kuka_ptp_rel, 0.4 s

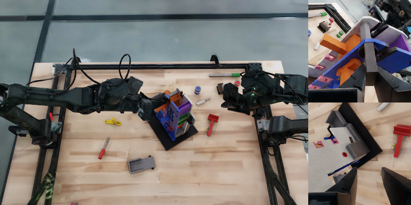R joints -17 49 52 -58 -2 85, 60 -243 219, 14 57 -81, -16 -80 -59, 28. L joints 5 84 58 3 -4 -47, 51 3 268, 15 -92 -37, -65 -37 66, 9. Camera -310 11 1041, 43 1 -90, 0 -100 -1

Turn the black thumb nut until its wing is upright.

R: GRIP(28.5)
L: PTP_REL {A1 -2.68, A2 1.40, A3 4.68, A4 -7.84, A5 -7.28, A6 9.36}
L: GRIP(0.0)
